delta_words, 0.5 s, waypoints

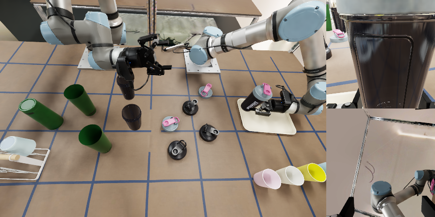R 49 326 407, 96 -25 -15, 22 95 -22, 88. L 557 663 433, -94 26 22, 23 0 97, 70. Camera 709, 5 86 50, 100 -6 0

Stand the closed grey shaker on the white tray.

L right 24 up 21 near 6 tipaway 0 open 18
